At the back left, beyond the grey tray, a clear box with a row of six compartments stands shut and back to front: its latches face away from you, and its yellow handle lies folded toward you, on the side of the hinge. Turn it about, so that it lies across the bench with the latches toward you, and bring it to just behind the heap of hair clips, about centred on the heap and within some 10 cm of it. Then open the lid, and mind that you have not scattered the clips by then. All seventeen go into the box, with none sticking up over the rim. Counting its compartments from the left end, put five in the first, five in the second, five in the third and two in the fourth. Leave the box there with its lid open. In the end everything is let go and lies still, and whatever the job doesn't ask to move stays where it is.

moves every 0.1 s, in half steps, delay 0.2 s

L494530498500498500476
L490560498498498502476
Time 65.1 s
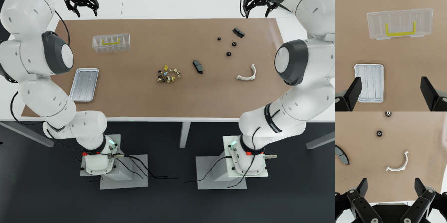C564 R605665455506600493600494496087e602605341 L394672471503600503600497502087e398610349

L486582499498496502478
L482598499498496502494
L480602499500494502500
L480598497500494504500
L480596495500494504500
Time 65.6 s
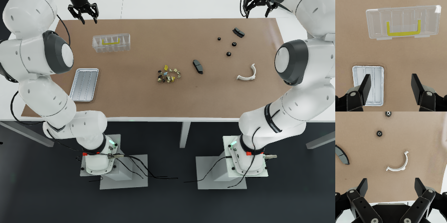C564 R605665455506600493600494496087e602605341 L393683471503600501600497503064e398610350

L480594495500494504500
L478592495500494506500
L480594497500494506500
L480592497500494506500
L484582499500494506500
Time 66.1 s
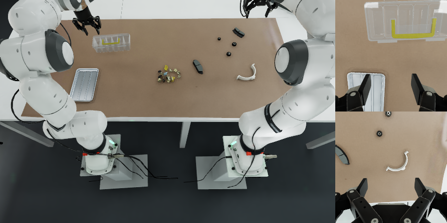C564 R605665455506600493600494496087e602605341 L390701470503600500600497506064e397611353

L484562499500496506500
L488550500502496506500
L488542502502498506500
L490536500502498506500
L490532500
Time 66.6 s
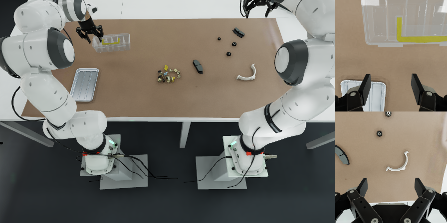C564 R605665455506600493600494496087e602605341 L389714470502600499600498508064e397612356

L490528500
L490526502
L490524502
L490524502
L490524502
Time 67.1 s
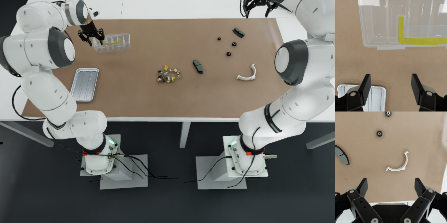C564 R605665455506600493600494496087e602605341 L388719469502600499600498508064e397612357

L490518502
L490512502
L490508502
L490504502
L494504500
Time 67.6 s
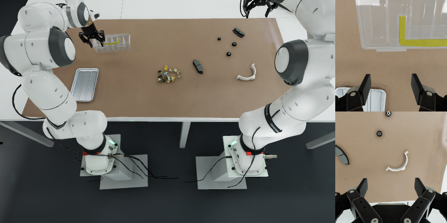C564 R605665455506600493600494496087e602605341 L388722470502600499600498508064e397613358

L494504500
L494504500
L496504500
L496502500
L496502500
L496502500
L496502500
L496502500
L496502500
hold
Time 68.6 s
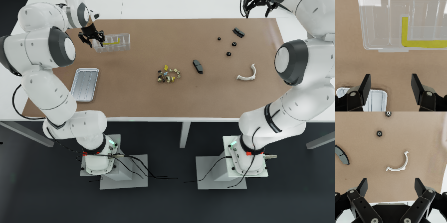C564 R605665455506600493600494496087e602605341 L387722470501600500600500508064e397613358

hold
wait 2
L508516512
L517534525
L517554523
L515568519
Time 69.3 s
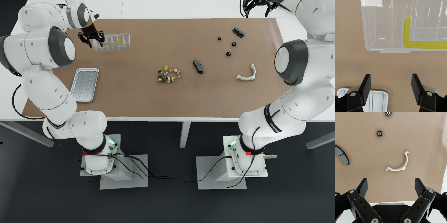C564 R605665455506600493600494496087e602605341 L387723470500600500600500509064e397613359

L509566520
L505556522
L501534526
L501514532
L492502552500516500500
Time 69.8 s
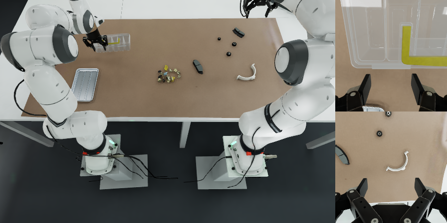C564 R605665455506600493600494496087e602605341 L388734473500600500600500509064e396616365

L483496573500530500500
L479498589498544498500
L478502595496552498500
L478504599496554498500
L484506603496554498500
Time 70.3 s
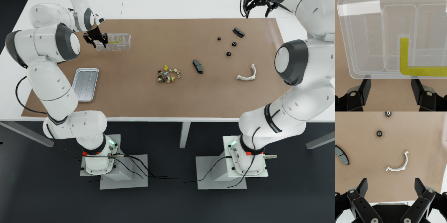C564 R605665455506600493600494496087e602605341 L387735481499600502600501495064e395620371

L494504602496556496500
L500504602494556496500
L506502602496556496500
L510502602496556496500
L518502601496556496500
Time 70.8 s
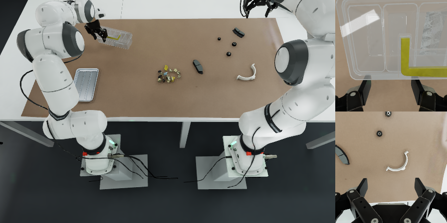C564 R605665455506600493600494496087e602605341 L385735497498600502593502463064e393630383

L522500599496554496500
L528500599496554496500
L532500597498554496500
L536504593504554502500
L539506587510552506500
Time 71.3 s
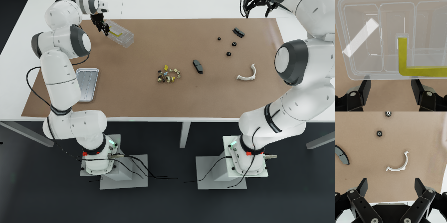C564 R605665455506600493600494496087e602605341 L388735513498600501575502434064e393643395

L545506578514550509500
L549502572518548509500
L551500570520550509500
L553500566520550507500
L554500560520550505500
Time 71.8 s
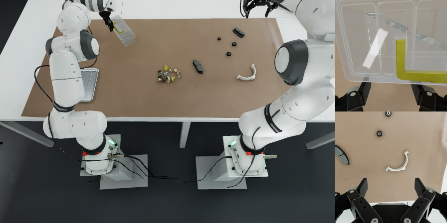C564 R605665455506600493600494496087e602605341 L396737527493599510551512415064e396655401

L556500560518550503500
L560502554518552501500
L564502552518552501500
L568502547516552499500
L570502541516552499500
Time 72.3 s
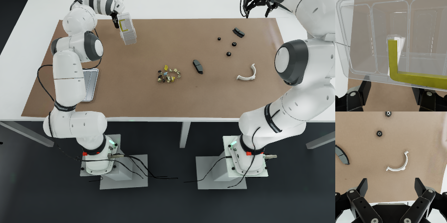C564 R605665455506600493600494496087e602605341 L408737537494597525522526406064e400657403

L573502537514552499500
L575500535516552497500
L581500525512546498500
L585498517510542496500
L588498509506536496500
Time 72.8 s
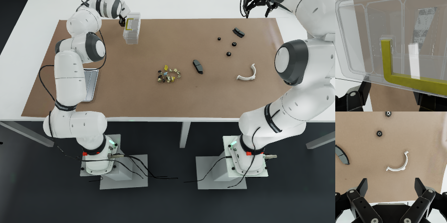C564 R605665455506600493600494496087e602605341 L423738543503594535491535407064e402660404

L590496503504532496500
L566494504504522498500
L566494502502522498500
L570494499502522498500
L554494500502518496500
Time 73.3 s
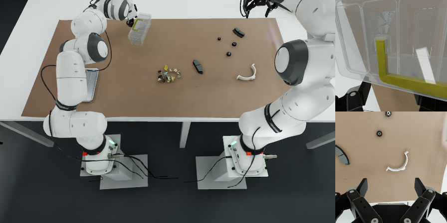C564 R605665455506600493600494496087e602605341 L440739542510593536472537411064e405661404

L558496498502518496500
L554496496500518496500
L552496494500520498500
L536496499500514498500
L530496499500512498500
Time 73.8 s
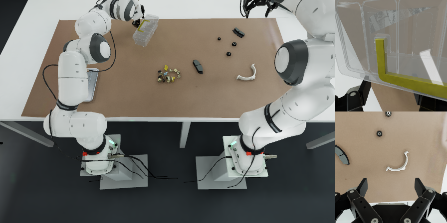C564 R605665455506600493600494496087e602605341 L452738540514593535463538415064e408662404

L524496499500512498500
L524496499498512498500
L522496497498510496500
L520496497498508496500
L516496497498508498500
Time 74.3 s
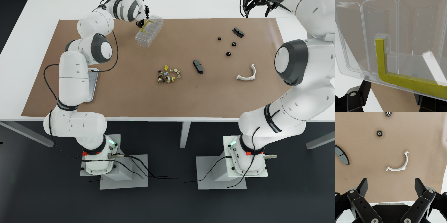C564 R605665455506600493600494496087e602605341 L459738538516592534457538418064e410662404

L514498497498508498500
L514498497498508498500
L512498498498508498500
L506498500498506498500
L502498502498504498500
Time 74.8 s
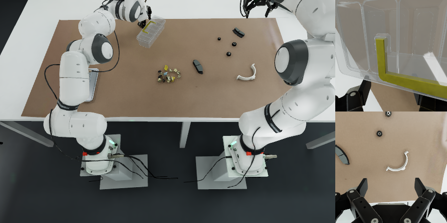C564 R605665455506600493600494496087e602605341 L462738537518592534455538419064e411662403

L498496502
L496496502
L496496502
L496496502
L496496502
L496496502
L496496502
L496498504
L496498504
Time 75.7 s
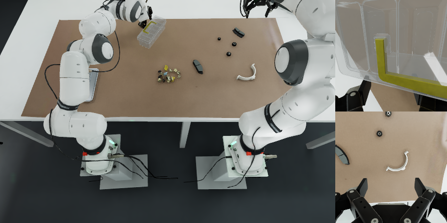C564 R605665455506600493600494496087e602605341 L463738537518592534453538420064e411662403

L496500504
L498502504
hold
hold
hold
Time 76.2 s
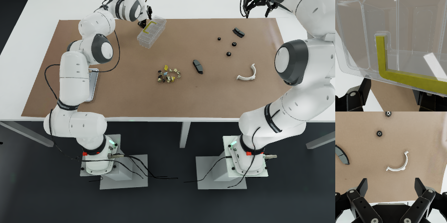C564 R605665455506600493600494496087e602605341 L463738537519593533453538420064e411663404

hold
hold
hold
hold
hold
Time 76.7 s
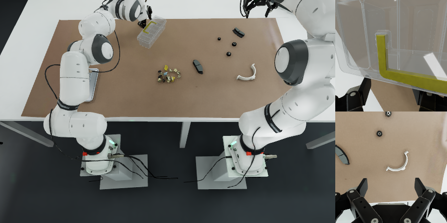C564 R605665455506600493600494496087e602605341 L463738537519593533453538420064e411663404

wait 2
L524500493500514498500
L548500488502526498500
L567500481504536496500
L575502479504540494500
L577504473504542494500
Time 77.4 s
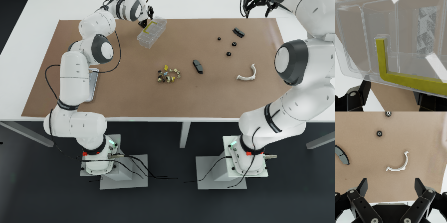C564 R605665455506600493600494496087e602605341 L466738536521592532447538424064e411664404

L575502471504542494500
L575502461500538498500
L574500451496534500500
L574498439492530506500
L575496431490528510500
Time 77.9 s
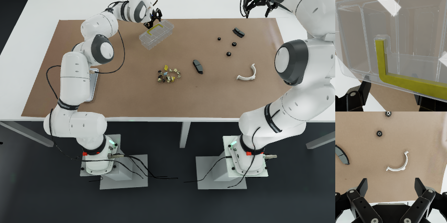C564 R605665455506600493600494496087e602605341 L480738531531591527430541442064e413665404

L573494423491526514500
L571492419491526518500
L563490418493526522500
L553486418493528524500
L545484424497534522500
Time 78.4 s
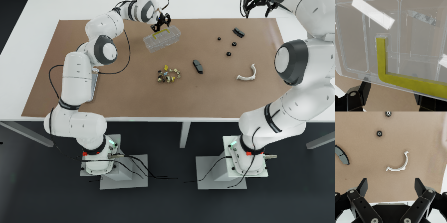C564 R605665455506600493600494496087e602605341 L493739518531594514418534453064e417665403

L539484430499538520500
L522486453501528516500
L518490457501528516500
L514490459503526516500
L516490459503526514500
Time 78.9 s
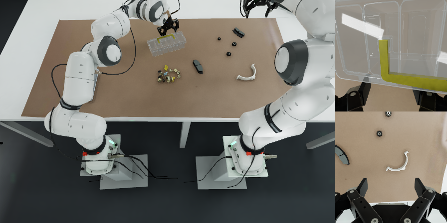C564 R605665455506600493600494496087e602605341 L503738506525597505408525470064e423663401

L513490467502520512500
L507490470503518514500
L503490472503516514500
L503488472503514514500
L503488474503514514500
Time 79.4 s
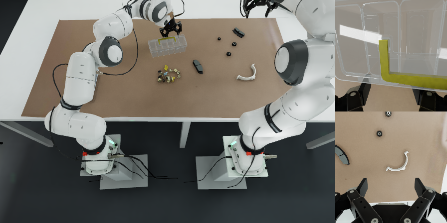C564 R605665455506600493600494496087e602605341 L506738501521598501404521483064e425663400

L503488474505514514500
L503488476505514514500
L501488476505512514500
L497488480502508512500
L495488486502504510500
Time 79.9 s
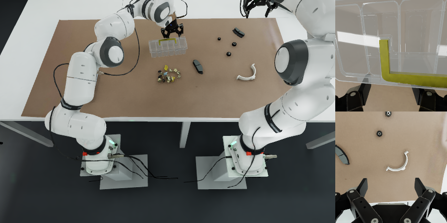C564 R605665455506600493600494496087e602605341 L508738497518598500402518491064e427662400

L494488490504502510500
L494490492504502508500
L494490492504502508500
L494490492504502508500
L494490492504502508500
L494490492504502508500
L494490492504502508500
L494490492504502508500
L494494492502500508500
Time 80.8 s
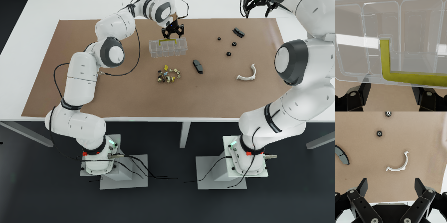C564 R605665455506600493600494496087e602605341 L509737496517599499402517493064e427662399

L492498494500498506500
L492502496
L492504498
L494506498
L494504498
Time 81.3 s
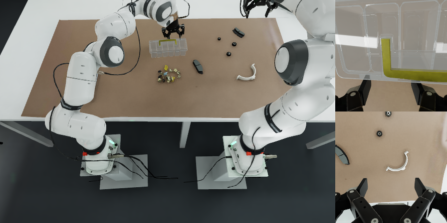C564 R605665455506600493600494496087e602605341 L508736495515599500401515495064e427661399

L494504498
L494504500
L494504500
L494504500
L494504500
L496504500
L496502498
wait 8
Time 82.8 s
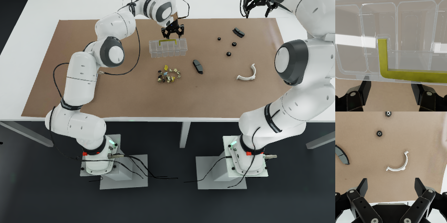C564 R605665455506600493600494496087e602605341 L508736495513599500401513494064e428660399

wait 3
L503494514502502498500
L503486526502502496500
L503452526502502490500
L505422522501502484500
L504402508499504480500
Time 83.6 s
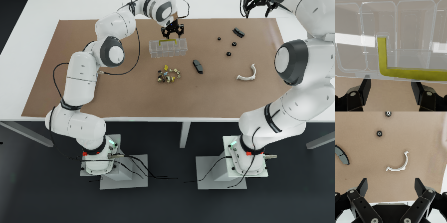C564 R605665455506600493600494496087e602605341 L507735496513599501401513493064e427659398

L502390494497504476500
L495412484499492478500
L489440476503478480500
L489470470507464482500
L489488462507458484500
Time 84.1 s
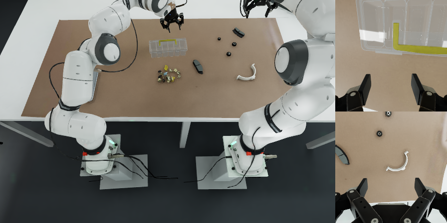C564 R605665455506600493600494496087e602605341 L508718499523597505403523490064e424653396

L486494454507454486500
L484494453507452486500
L482490455509452486500
L478490457512452488500
L478488459512450488500
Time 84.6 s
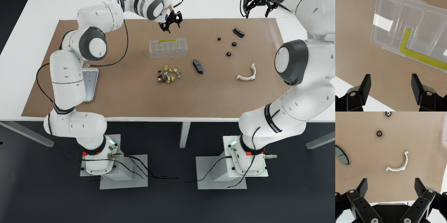C564 R605665455506600493600494496087e602605341 L507716496528594519412534465064e416638390

L481486461514450487500
L483484463516450489500
L487482464516452489500
L493482464516452489500
L495480464516454489500
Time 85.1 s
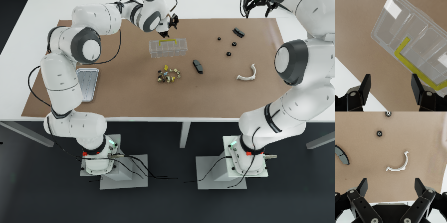C564 R605665455506600493600494496087e602605341 L503716490527590535432543441064e414627379

L497482466518454489500
L499482466518454489500
L501482466516454489500
L503482464516456489500
L505482466516456489500
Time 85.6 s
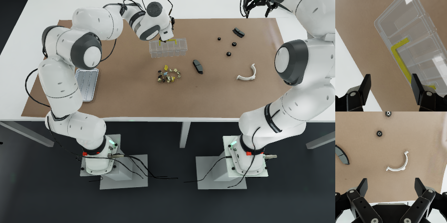C564 R605665455506600493600494496087e602605341 L500715485518584551458553426064e417621370

L505484466516456489500
L505490468514454491500
L503492468514454491500
L505494468518458493500
L505496468522462493500
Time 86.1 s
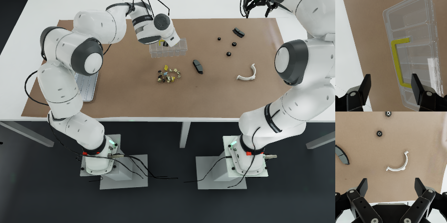C564 R605665455506600493600494496087e602605341 L498713480506579561488562422064e420618363

L507504464530476497500
L509510462536488501500
L511512462534498505500
L513510465530502505500
L513502473526502505500
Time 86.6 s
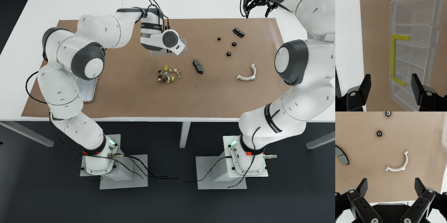C564 R605665455506600493600494496087e602605341 L496716475495568573507573432064e423617360

L513498481522502505500
L515496483522504505500
L517496485520504505500
L519498483520504505500
L521496485518504503500
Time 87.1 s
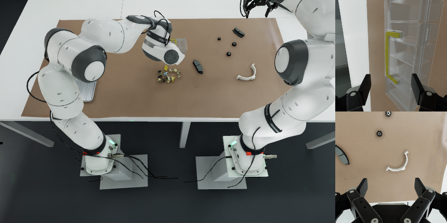C564 R605665455506600493600494496087e602605341 L496719471493558581506582443064e424617358

L524492489514506503500
L524490495510506504500
L524488499508506504500
L522486499508504504500
L524486499506504502500
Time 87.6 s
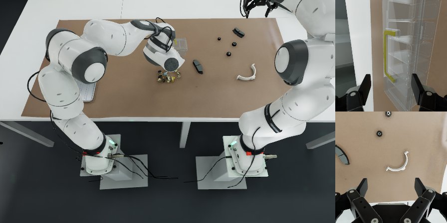C564 R605665455506600493600494496087e602605341 L495721469493553585506585447064e425617357

L524488499506504502500
L526488499506506502500
L526488497506506502500
L526488497506506502500
L526488497506506502500
L526488497506506502500
L526488497506506504500
L524488499506504502500
L518490501
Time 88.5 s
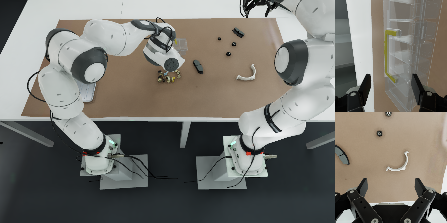C564 R605665455506600493600494496087e602605341 L496720469493552585505585448064e425617357

L512492504
L510492506
L510492506
L510494506
L510494506
L510494506
L510494506
L510494506
L510494504
L510496504
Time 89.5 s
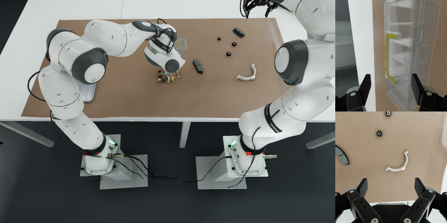C564 R605665455506600493600494496087e602605341 L497720468494551586504586449064e426617357

L508500502
L504502502
L504502502
L504502502
L504504502
L504504502
L504504502
L504504502
L504504502
L504504502
L504504502
L502520504
L500534504
L500540504
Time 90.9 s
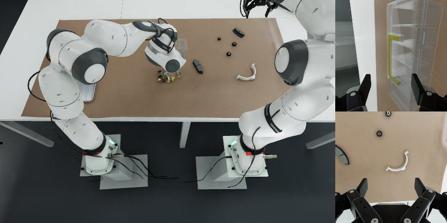C564 R605665455506600493600494496087e602605341 L498719469494550586504587450064e426617357

L498546506
L498542508
L500536510498498500500
L500530512
L501526514
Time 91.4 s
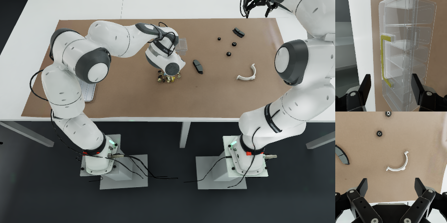C564 R605665455506600493600494496087e602605341 L497724469494550587504587451064e428618359

L501526514
L501528514
L499526514
L499520514
L498516512
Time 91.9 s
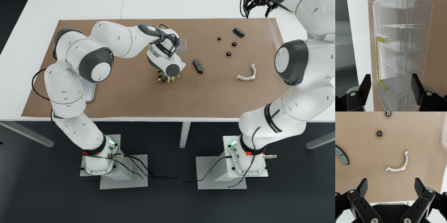C564 R605665455506600493600494496087e602605341 L498727469494550587504587451064e429620360

L496512512
L496510510
L496510510
L494510510
L494510510
L494512510
L494512510
L496512508
L496512508
L496512508
L496512508
L496512508
L496510508
L496508508
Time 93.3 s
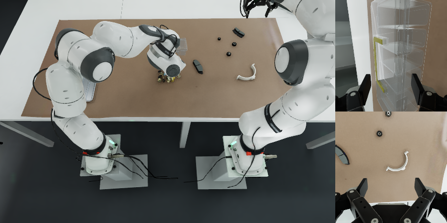C564 R605665455506600493600494496087e602605341 L498728470494550587504587451064e430620361

L498504506
hold
hold
hold
hold
